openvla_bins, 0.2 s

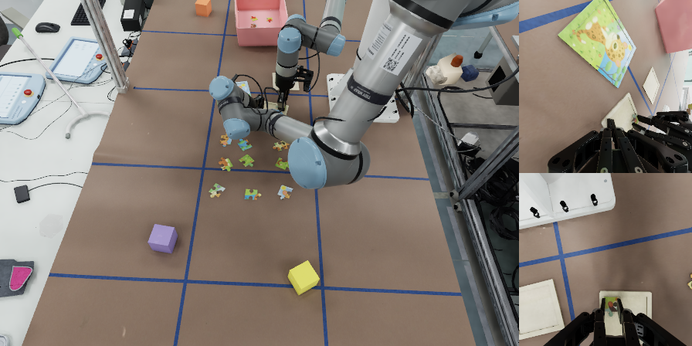R 94 -270 1396, -1 56 82, -25 80 -55, 27. L 1 -224 1364, 40 13 91, 59 -79 -14, 4. Camera 1017, 2 -56 -82

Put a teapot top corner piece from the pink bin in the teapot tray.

128 128 128 128 128 128 48 128 128 128 128 128 128 13
